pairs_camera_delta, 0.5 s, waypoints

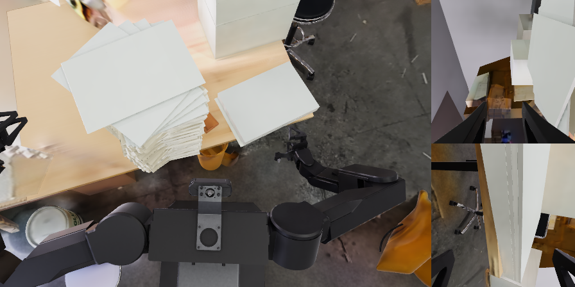R 322 -30 1243, -21 -72 66, -11 -66 -74, 95. L -486 -61 709, 85 -51 16, 0 30 95, 34. Camera 1223, 0 -30 -95

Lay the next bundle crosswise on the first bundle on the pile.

R: position x=-8 y=-4 z=+20 rotation rx=+0.5 ry=-0.3 rz=-0.2 grip=+1 | L: position x=+0 y=+0 z=+0 rotation rx=+0.0 ry=+0.0 rz=+0.0 grip=+1
